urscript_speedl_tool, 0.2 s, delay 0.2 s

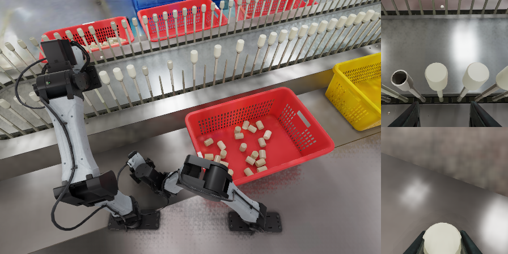R -271 844 354, -69 34 63, 67 -3 74, 27. L -352 477 498, -24 63 74, 95 0 31, 44. Camera 874, -2 84 54, 100 2 0

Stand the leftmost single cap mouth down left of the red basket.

speedl(in_tool([0.002, 0.001, 0.000, 0.00, 0.00, 0.00]), a=5) # right
rq_move(196) # right
speedl(in_tool([0.000, 0.000, 0.000, 0.00, 0.00, 0.00]), a=5) # left
rq_move(141) # left
